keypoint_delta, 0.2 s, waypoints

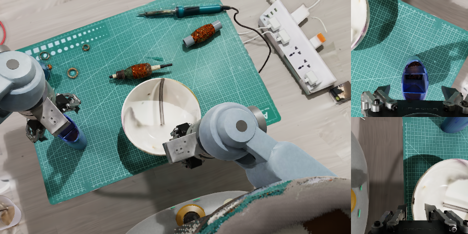R -4 977 185, -30 95 8, -33 -18 93, 30. L -259 964 242, 1 100 0, -73 0 -69, 86. Camera 1080, 0 97 26, 100 0 0

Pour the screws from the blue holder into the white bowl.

R507492505503506461481490538 L500500500504500503497500497
